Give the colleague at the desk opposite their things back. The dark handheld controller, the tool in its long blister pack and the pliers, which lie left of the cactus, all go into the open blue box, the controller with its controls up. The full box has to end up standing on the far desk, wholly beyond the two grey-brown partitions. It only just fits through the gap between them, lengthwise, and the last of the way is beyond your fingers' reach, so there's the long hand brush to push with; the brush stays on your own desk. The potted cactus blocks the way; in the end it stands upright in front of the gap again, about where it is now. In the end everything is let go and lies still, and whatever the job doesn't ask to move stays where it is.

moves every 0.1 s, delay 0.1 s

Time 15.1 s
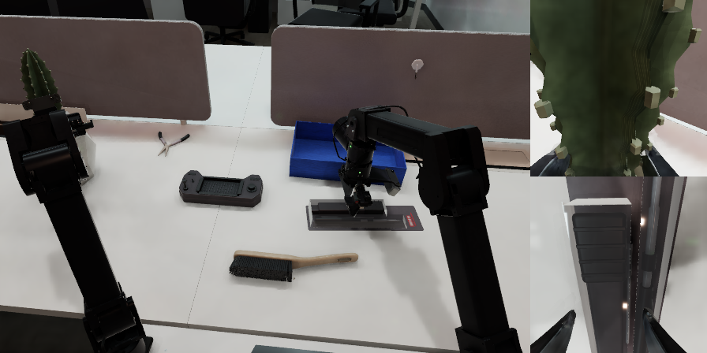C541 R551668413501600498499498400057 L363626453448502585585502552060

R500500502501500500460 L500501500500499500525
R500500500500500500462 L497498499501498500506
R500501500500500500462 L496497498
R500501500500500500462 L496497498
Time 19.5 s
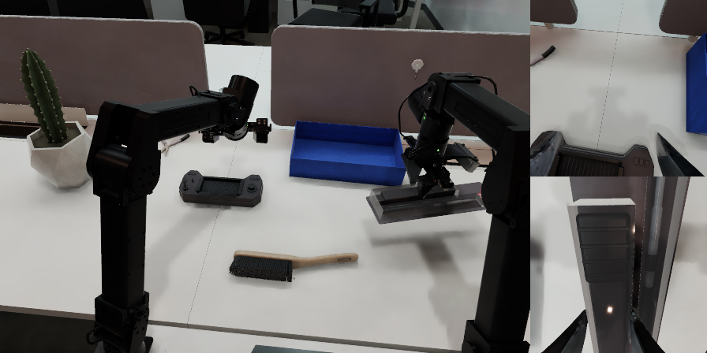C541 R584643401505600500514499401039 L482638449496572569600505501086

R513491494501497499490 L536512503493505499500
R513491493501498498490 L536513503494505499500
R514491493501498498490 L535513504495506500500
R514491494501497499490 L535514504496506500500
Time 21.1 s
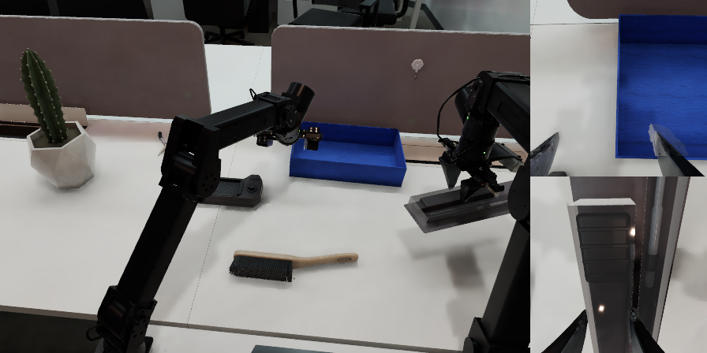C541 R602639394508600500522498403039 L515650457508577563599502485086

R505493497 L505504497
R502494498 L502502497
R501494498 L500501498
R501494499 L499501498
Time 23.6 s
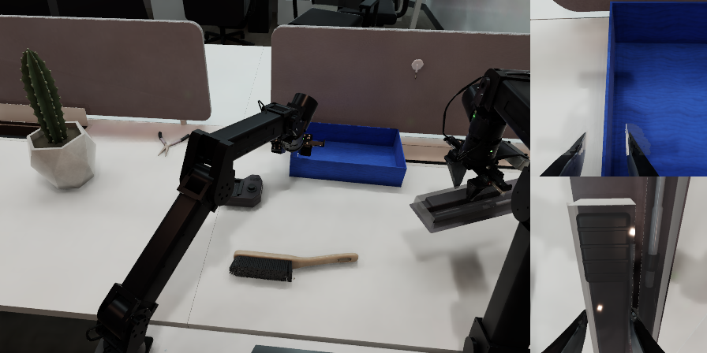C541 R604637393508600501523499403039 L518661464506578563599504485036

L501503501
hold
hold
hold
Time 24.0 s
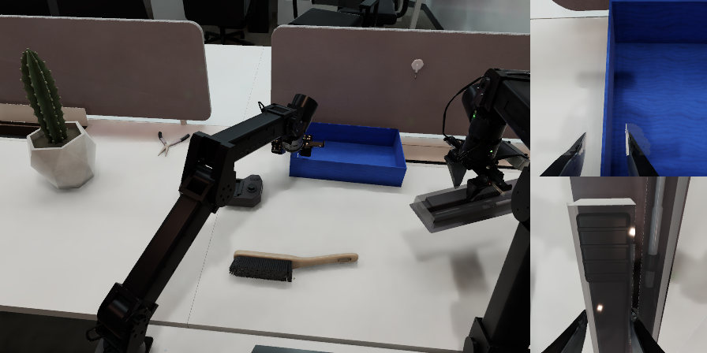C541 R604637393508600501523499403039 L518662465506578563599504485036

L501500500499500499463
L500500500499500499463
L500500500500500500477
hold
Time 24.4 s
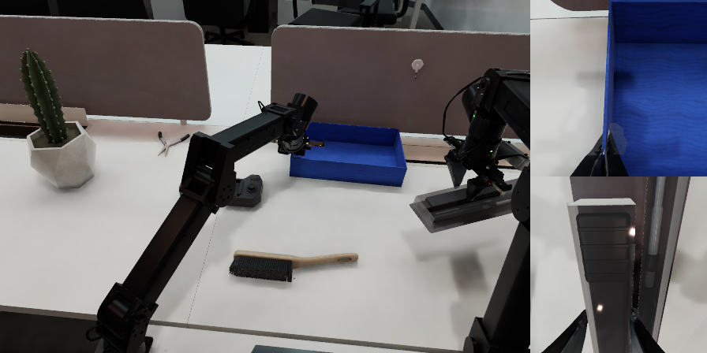C541 R604637393508600501523499403039 L518662465507578562599503485003

hold
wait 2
L500500499
L499501485500495500498
L499500470500490500498
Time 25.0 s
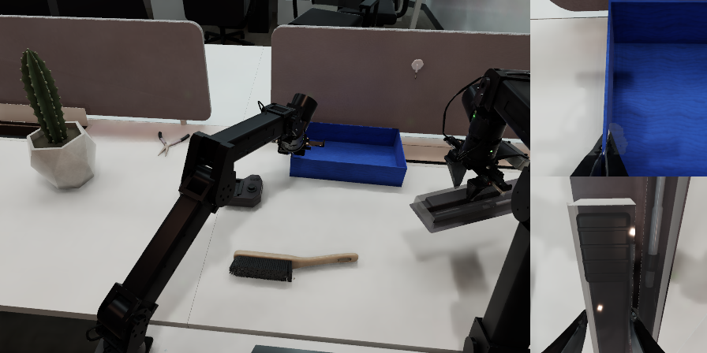C541 R604637393508600501523499403039 L518661464507578563599503485003

L500501460499487501498
L500500459499487500498
L499501460499487500498
L499501460499487500498
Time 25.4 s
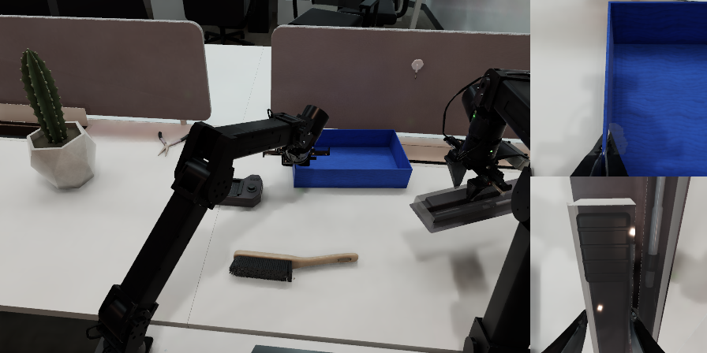C541 R604637393508600501523499403039 L519661451498577564600503501003

L499500459499487501498
L500500458499487501498
L500500458499486501498
L500500459498486501498
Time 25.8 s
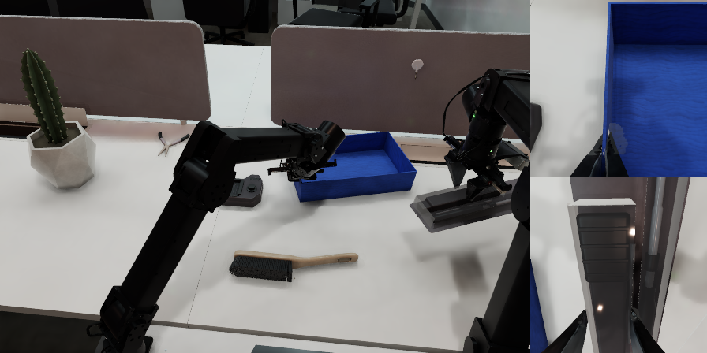C541 R604637393508600501523499403039 L520661437487577563599503517003

L500500459498486501498
L500500459499486501498
L500499458499485501498
L501499460499486501498
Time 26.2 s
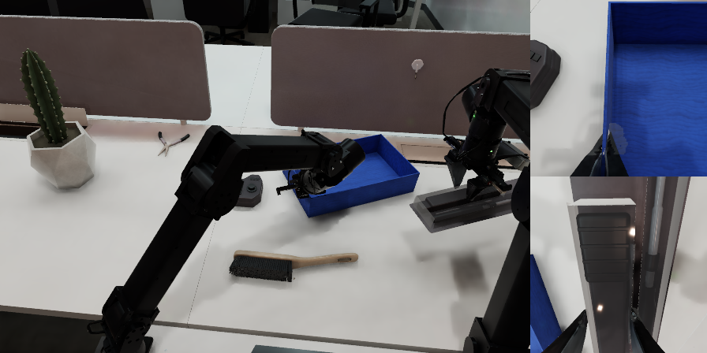C541 R604637393508600501523499403039 L522661422478577559595503532003

L498500475500490502498
L497500480500491502498
L498499482500491502498
L497498482500491502498
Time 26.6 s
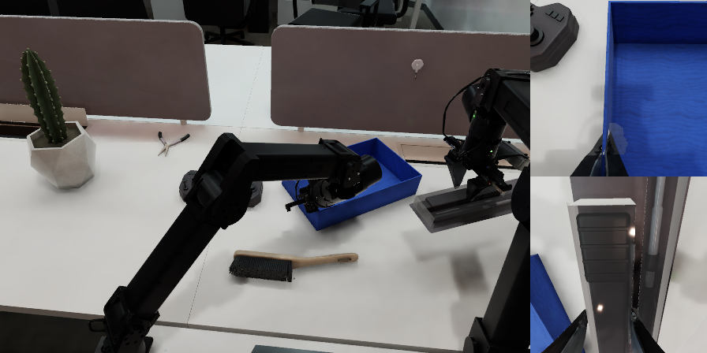C541 R604637393508600501523499403039 L524661412471578556590502543003

L498498484500493502498
L497498487500494502498
L497499490500495502498
L496498491500496502498
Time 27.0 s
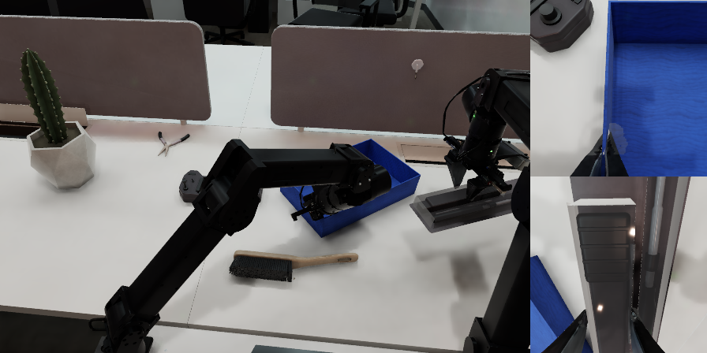C541 R604637393508600501523499403039 L525661406467578554587502550003

L496498492500496502498
L496498492500496502498
L497499492500496502498
L497498495500497502498
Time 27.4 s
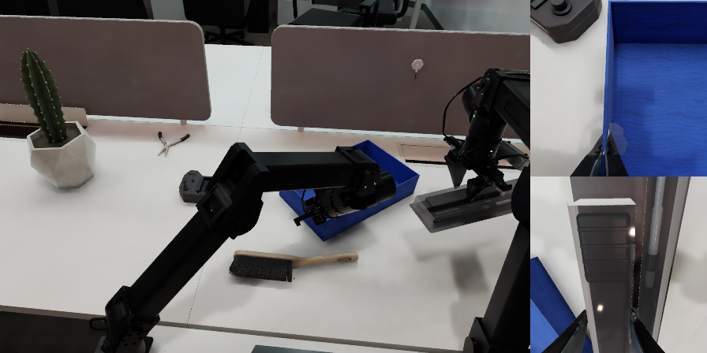C541 R604637393508600501523499403039 L525661403465578552585502553003

L496498497
L495498499
L495498500
L495498500
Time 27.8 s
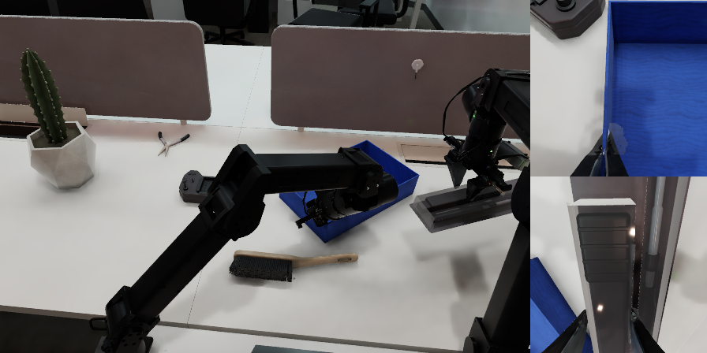C541 R604637393508600501523499403039 L525661402464578552584502554003

L495498500
L496498500
L496498501
L497499501
L498500501
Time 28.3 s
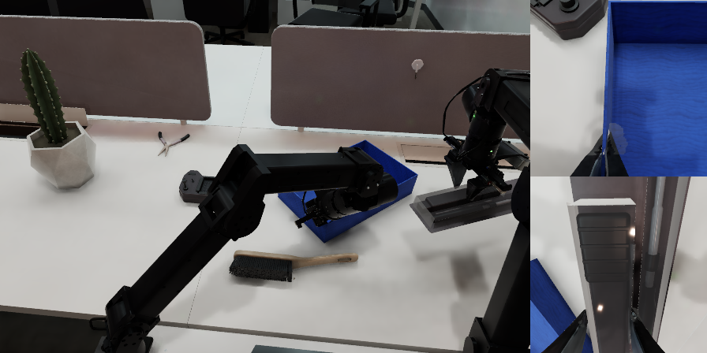C541 R604637393508600501523499403039 L525661402463578551583503555003

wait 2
L499499501501500501540
L499499500501500501540
L500490501501500499540
L500481501500500497540
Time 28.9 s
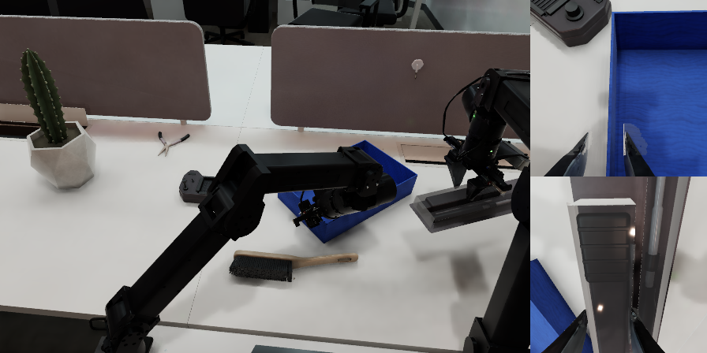C541 R604637393508600501523499403039 L523660402461576552583505555038

L492466506500507496540
L485455510500513496528
L486465512500519496512
L487483512499522498500
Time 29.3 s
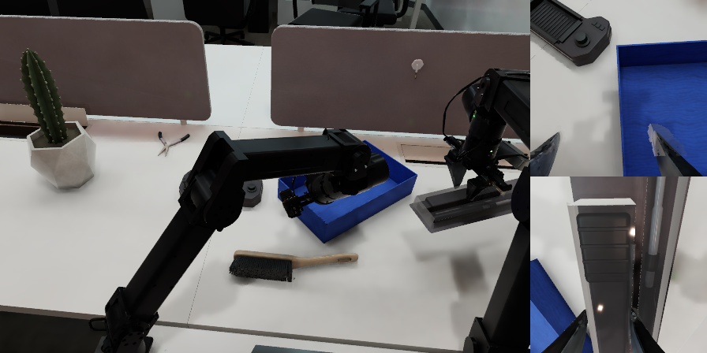C541 R604637393508600501523499403039 L518648404467576556588503547086

L489496511498524499500
L493498510498525498500
L494497511498526497500
L494498511498526497500
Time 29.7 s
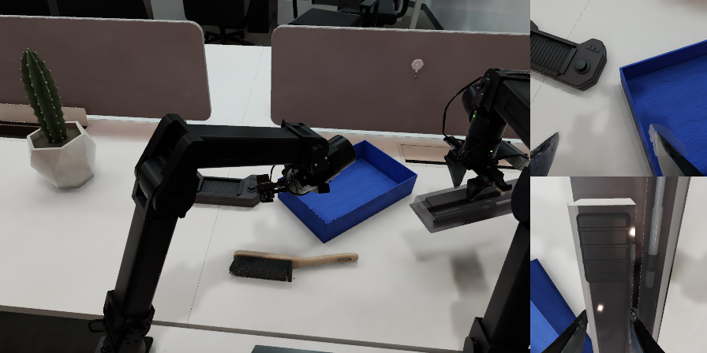C541 R604637393508600501523499403039 L509647408481578560597507522087

L495497511498526497500
L495497511498526497500
L495497511498526498500
L495496510499526498500
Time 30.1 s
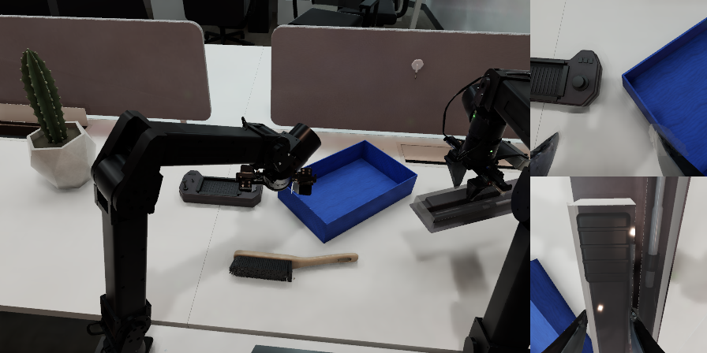C541 R604637393508600501523499403039 L503647411497580559599508493087

L495496509499527497500
L494495510499527497500
L495495510499527497500
L494495510500527497500
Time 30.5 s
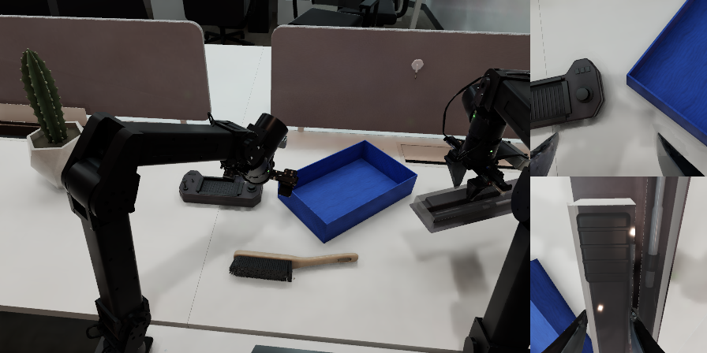C541 R604637393508600501523499403039 L497648414513583554593508465087

L495495509500527497500
L495494509500527497500
L494494508500527497500
L493494508500528497500
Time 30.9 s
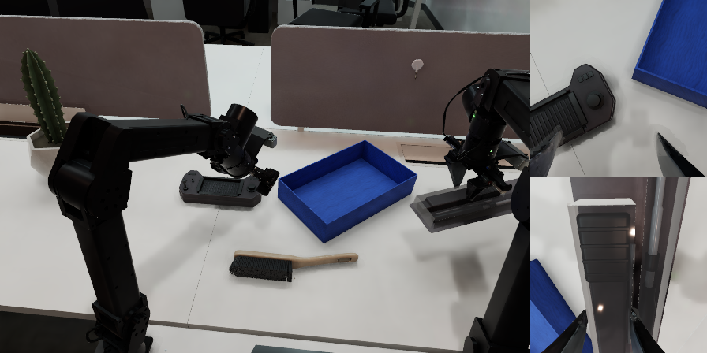C541 R604637393508600501523499403039 L490648418527585545580507440087

L493495508500528497500
L493496508500528497500
L494496508500527497500
L493496507499527497500
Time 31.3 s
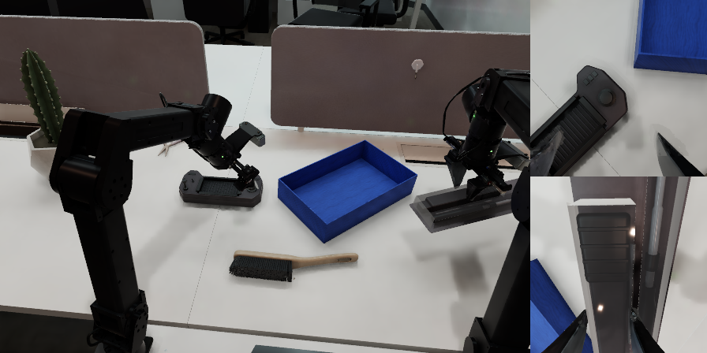C541 R604637393508600501523499403039 L483648421538587533559505419087

L493496506499527497500
L492496506499527497500
L492496506500527497500
L491496506500527496500
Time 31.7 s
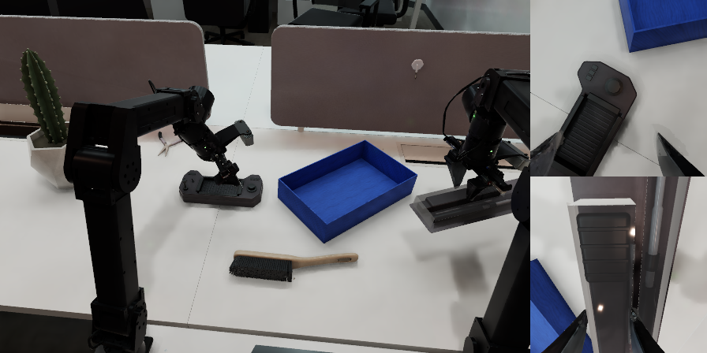C541 R604637393508600501523499403039 L477648424544588518533502406087

L490497506499527496500
L489498507499527496500
L488501506499521495500
L490503505500514494500
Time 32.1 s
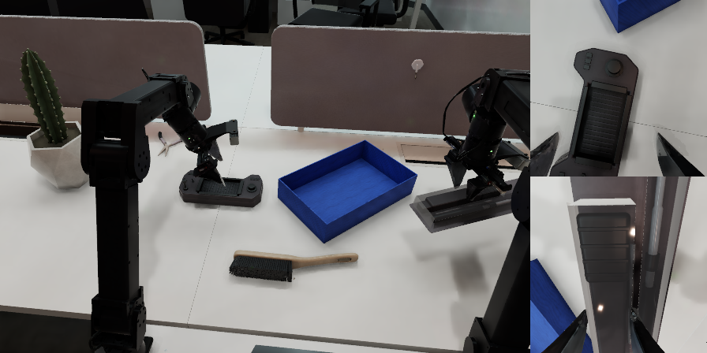C541 R604637393508600501523499403039 L470649428545589501504499400087

L493503506501509494500
L496501507502507494500
L499500506502505494500
L501499505502504494500
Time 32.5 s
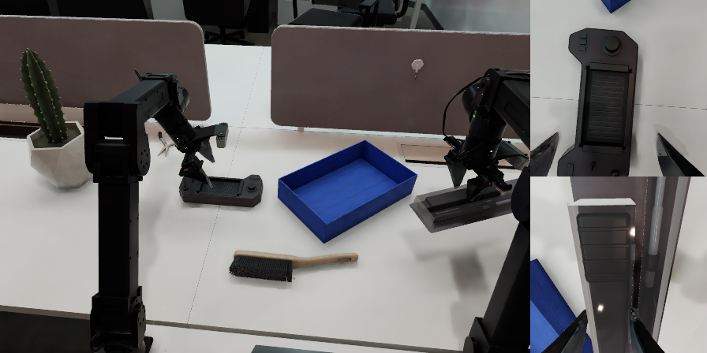C541 R604637393508600501523499403039 L463652430545589496494499400087

L502499505502504494500
L502498506502504494500
L502499506501503494500
L502499505501503494500
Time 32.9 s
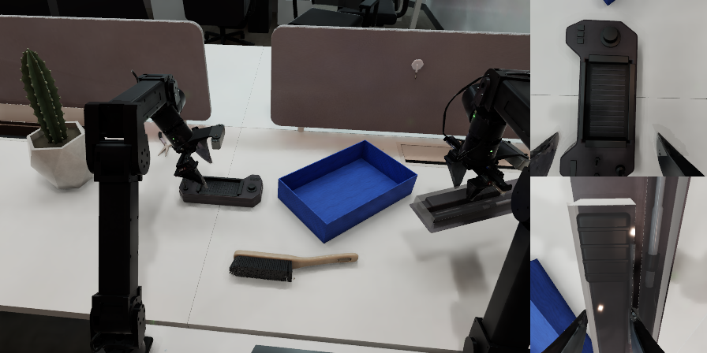C541 R604637393508600501523499403039 L461653431546589494489499401087

L504498504501502495500
L507496504502501495500
L508495503502501495500
L508495503502500495500
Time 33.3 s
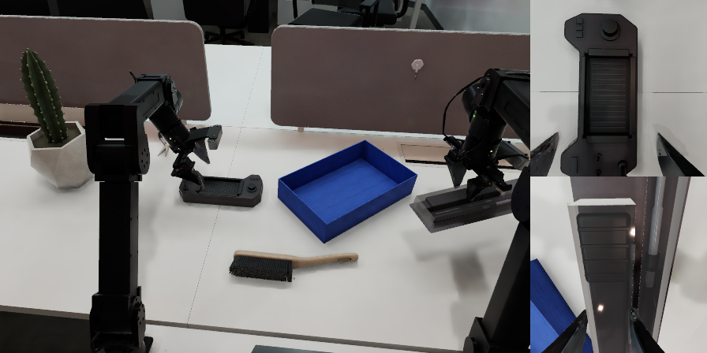C541 R604637393508600501523499403039 L459654431546589493488498401087

L508496503502500495500
L508496503502500495500
L506496503502500496500
L504497502501500497500
L502497501
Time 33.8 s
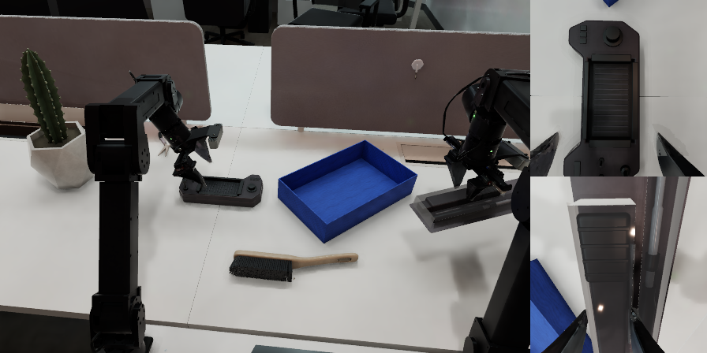C541 R604637393508600501523499403039 L461654432549587494488500401087

L501498501
hold
hold
hold
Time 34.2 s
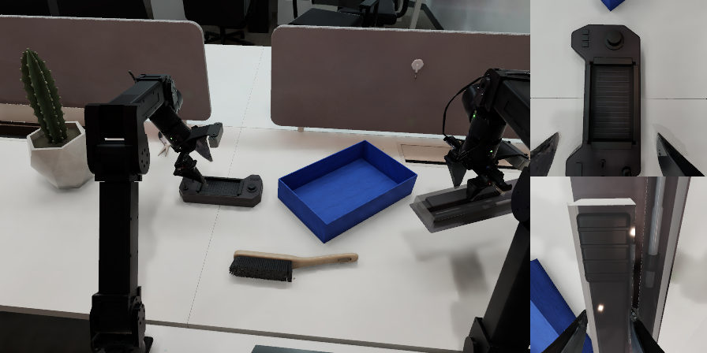C541 R604637393508600501523499403039 L461653432550587494488500401087

hold
L505510499
L510520498
L513524499
L513520501
L510516502
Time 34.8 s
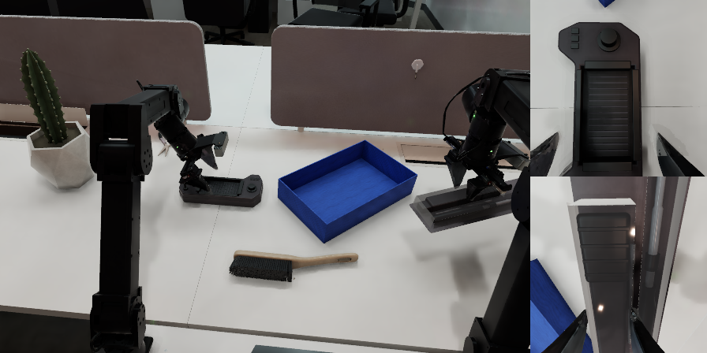C541 R604637393508600501523499403039 L465660431550586493486500401087

L507514501
L506511501
L505510501
L504509501
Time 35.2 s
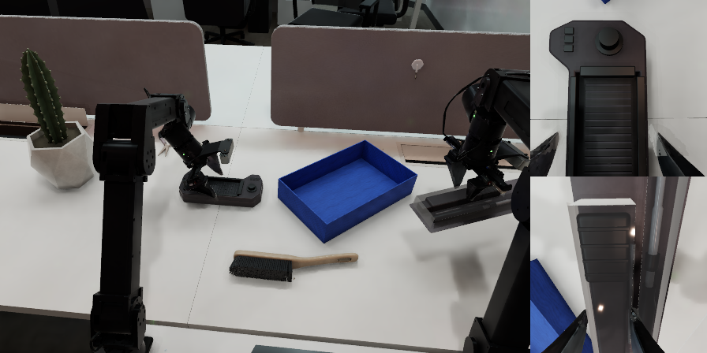C541 R604637393508600501523499403039 L467664431550587494487501401087

L504509500
L504510499
L504510499
L503508500
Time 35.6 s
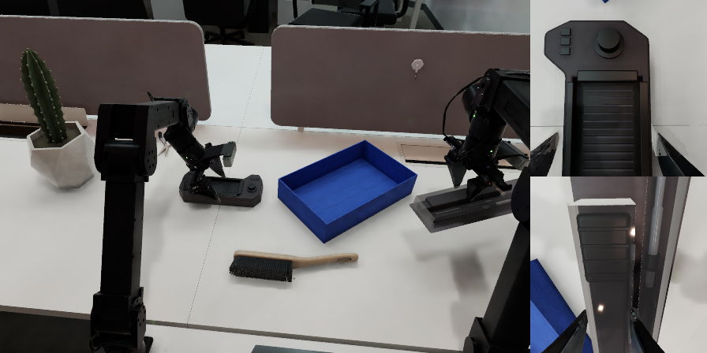C541 R604637393508600501523499403039 L469666431550587495487501401087

L501506500
L500504500
L500504500
L500504500
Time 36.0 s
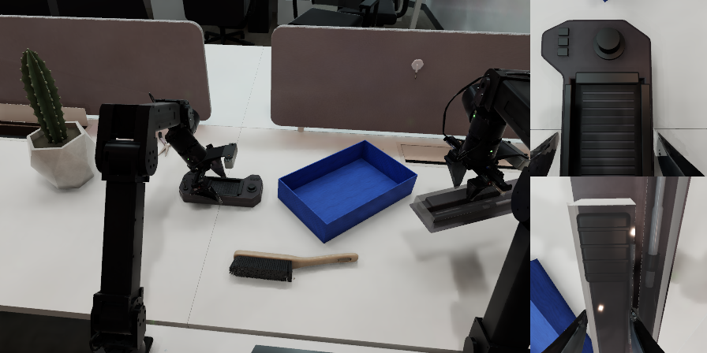C541 R604637393508600501523499403039 L469667431550587495487502401087

L500503500
L500502500
hold
hold
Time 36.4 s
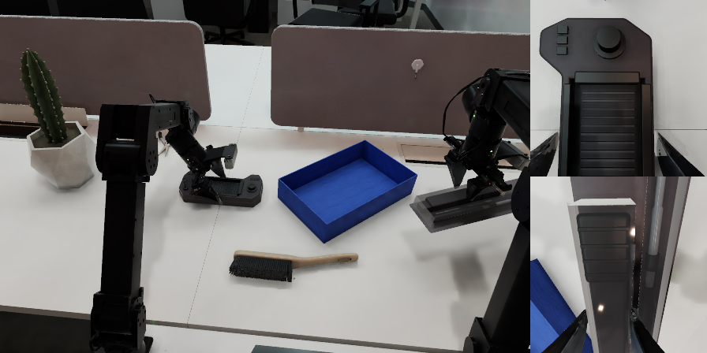C541 R604637393508600501523499403039 L469668431550587494487501401087

hold
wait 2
L500500500500500500460
L500500500500500500460
L500500500500500500460
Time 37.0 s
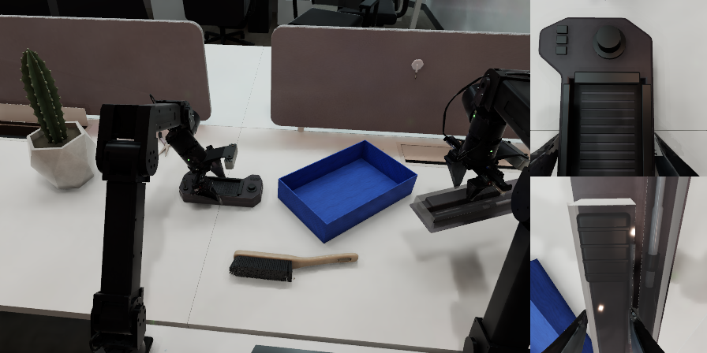C541 R604637393508600501523499403039 L469668431550587494487501401081

L500500500500500500460
L500500500500500500460
L500499500
L500498500
L500474500501500500490
L500450500502500500490
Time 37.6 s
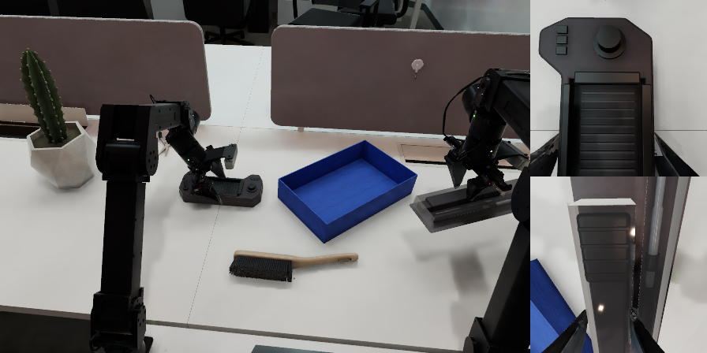C541 R604637393509600501523499403039 L469668431549587494487500401081

L509433500503497498490
L518429500504495497490
L529449498502493497490
L535467497500491497490
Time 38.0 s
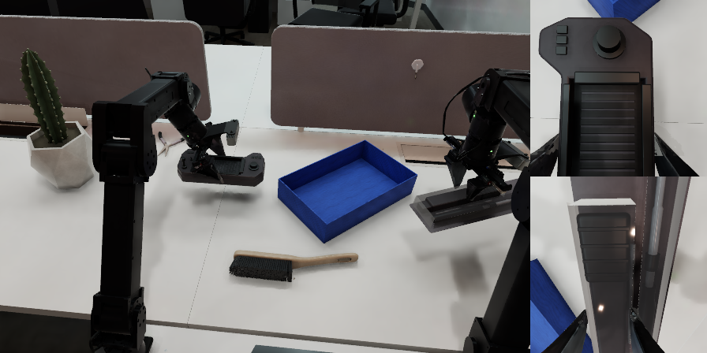C541 R604637393509600501523499403039 L472649432549587499491503400081

L539481499500488498490
L540485502501487498490
L540487505502487498490
L540489505502487498490
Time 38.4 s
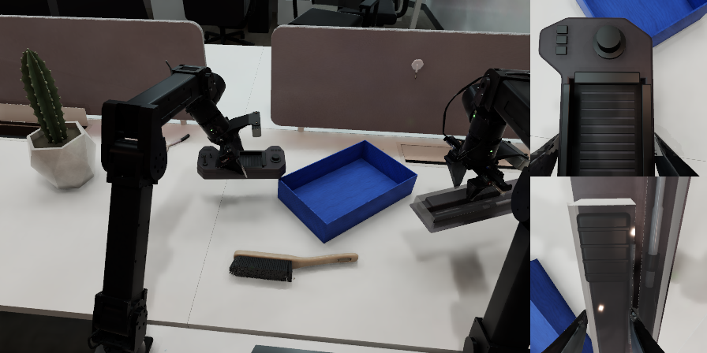C541 R604637393509600501523499403039 L486645430548588502504500400081

L540490505502487498490
L540490505503487497490
L540490506503487497490
L540491506502486498490
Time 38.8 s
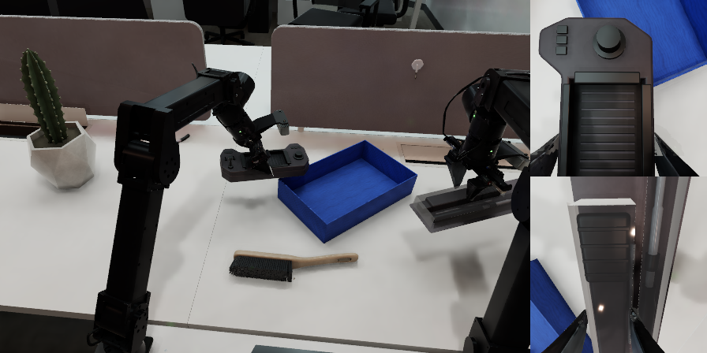C541 R604637393509600501523499403039 L501645430546588508518500402081

L540491507502486498490
L540490507503487497490
L540489508503487497490
L541489508503487497490
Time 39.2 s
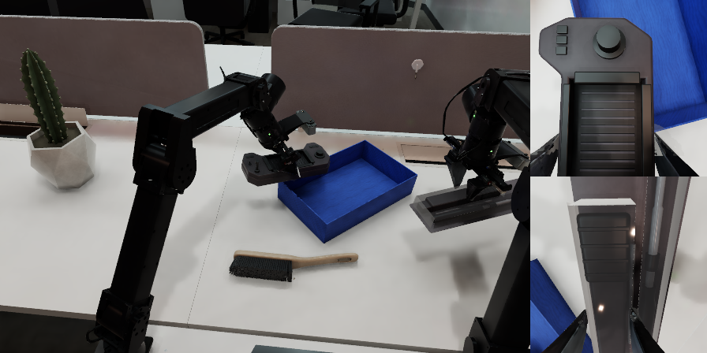C541 R604637393509600501523499403039 L515645430543589514533499406081

L541490507503487497490
L540490506503488497490
L540489507505490496490
L539489507506493494490
